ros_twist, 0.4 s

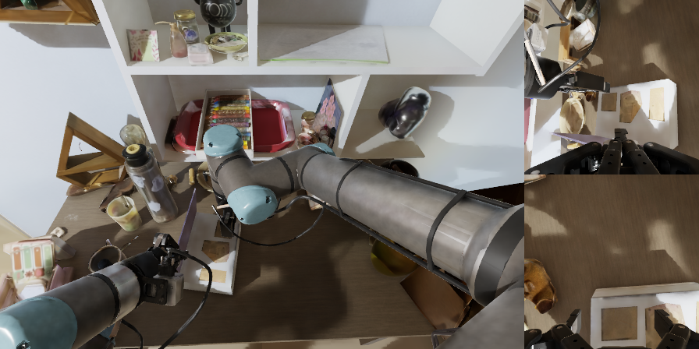R 441 42 115, 0 0 -100, -98 18 0, 88. L 306 148 208, 61 -26 -75, -76 8 -64, 0. Camera 77 -8 742, 65 -5 -76, -5 -100 2

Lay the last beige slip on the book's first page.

right_twist: {linear: {x: -0.087, y: -0.329, z: 0.125}, angular: {x: 0.00, y: 0.00, z: -0.28}}
right_gripper: {position: 0.088}
left_twist: {linear: {x: 0.000, y: 0.000, z: 0.000}, angular: {x: 0.00, y: 0.00, z: 0.00}}
left_gripper: {position: 0.000}
